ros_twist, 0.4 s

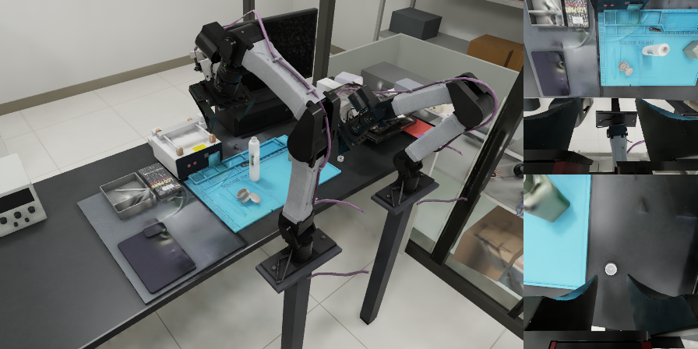R 245 -196 57, 63 10 -77, 15 -99 0, 46. L 272 274 322, 48 1 -88, 2 -100 0, 87. Camera -489 728 846, 62 -47 -62, -60 -80 0

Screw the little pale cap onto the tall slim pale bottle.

right_twist: {linear: {x: -0.001, y: 0.000, z: -0.001}, angular: {x: 0.00, y: 0.00, z: 0.00}}
right_gripper: {position: 0.045}
left_twist: {linear: {x: 0.000, y: 0.000, z: 0.000}, angular: {x: 0.00, y: 0.00, z: 0.00}}
left_gripper: {position: 0.087}
